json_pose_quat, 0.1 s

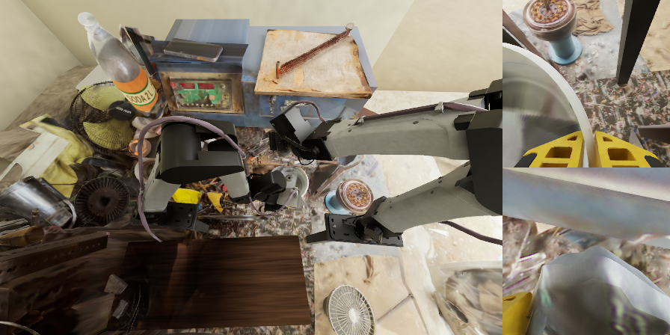R 285 -76 84, 67 11 -73, 19 -98 3, 71. L 95 -102 -64, 3 -70 -71, -99 10 -14, 6. Camera -81 -2 586, 43 7 -90, 8 -100 -4
{"right": {"position": [0.285, -0.076, 0.084], "rotation": [0.021, -0.925, -0.096, -0.367], "gripper": 0.071}, "left": {"position": [0.095, -0.102, -0.064], "rotation": [0.234, 0.601, -0.704, 0.297], "gripper": 0.006}}

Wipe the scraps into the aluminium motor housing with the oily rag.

{"right": {"position": [0.296, -0.093, 0.073], "rotation": [-0.012, -0.926, -0.072, -0.371], "gripper": 0.058}, "left": {"position": [0.106, -0.091, -0.074], "rotation": [0.222, 0.619, -0.698, 0.284], "gripper": 0.000}}
